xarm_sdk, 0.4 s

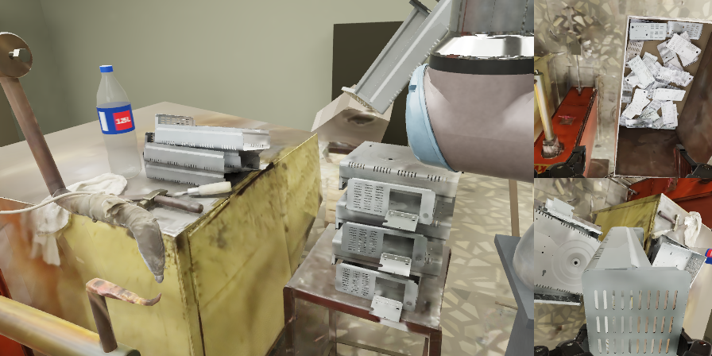R 168 -764 410, 61 -11 -78, 79 17 60, 81. L 375 313 530, 48 0 -88, 0 100 0, 88. Camera 217 170 392, 32 -86 -39, -94 -33 -4
right.set_servo_cartesian([167.9, -763.8, 410.0, 142.7, 10.7, 94.0])
right.set_gripper_position(784)
left.set_servo_cartesian([375.0, 313.1, 530.5, 179.8, 28.4, 179.8])
left.set_gripper_position(850)

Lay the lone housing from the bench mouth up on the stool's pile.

right.set_servo_cartesian([151.5, -722.8, 410.9, 136.0, 18.2, 91.6])
right.set_gripper_position(387)
